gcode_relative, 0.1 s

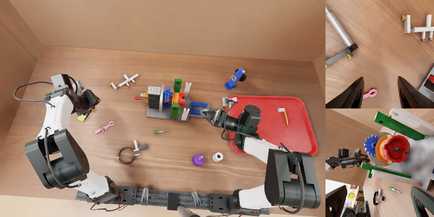R 344 -105 140, 38 91 -17, 27 -29 -92, 86. L 372 380 101, 41 -17 -90, 56 -73 39, 46. Camera 36 57 868, 40 1 -92, 7 -100 2

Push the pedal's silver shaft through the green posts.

T1 G91 G1 X-3.2 Y-3.0 Z3.2 A-2.3 B-3.3 C-0.2 S86.8
T2 G91 G1 X2.5 Y7.5 Z-3.1 A-0.3 B3.2 C2.8 S45.8
